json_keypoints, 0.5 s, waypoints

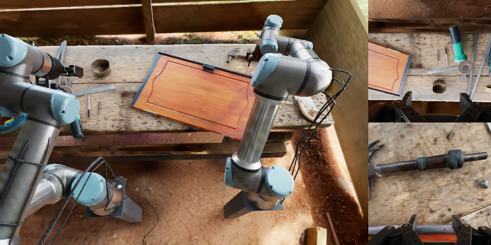R 710 -442 69, 0 0 -100, -40 -91 0, 66. L 372 424 420, 49 0 -87, 1 100 0, 88. Camera -194 25 1074, 47 -3 -88, -4 -100 1
{"right": {"points": [710.3, -442.8, 189.1, 727.7, -402.9, 69.3, 692.8, -481.7, 68.9]}, "left": {"points": [312.4, 424.2, 523.9, 372.2, 477.6, 419.7, 371.0, 370.0, 419.4]}}

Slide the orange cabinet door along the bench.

{"right": {"points": [704.7, -443.2, 188.3, 720.8, -402.6, 68.6, 690.3, -482.5, 68.0]}}
